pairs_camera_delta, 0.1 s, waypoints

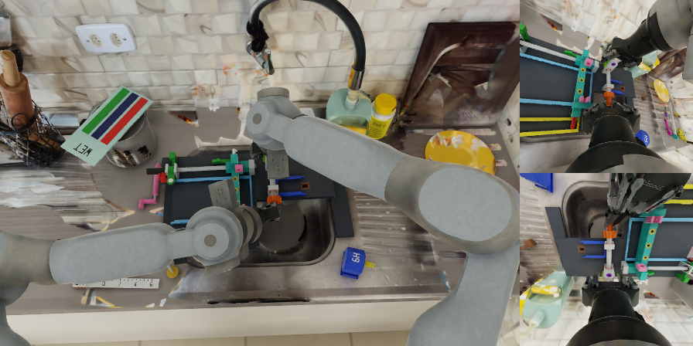R 27 -39 995, -1 17 99, -100 4 -2, 54. L 35 82 934, 37 -8 92, 89 -27 -38, 15. Camera 952, 0 -48 -88

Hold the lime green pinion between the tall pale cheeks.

R: position x=+0 y=-2 z=-10 rotation rx=+0.6 ry=-0.3 rz=+0.1 grip=+1 | L: position x=+0 y=+0 z=-1 rotation rx=+0.2 ry=-0.6 rz=+0.3 grip=-15
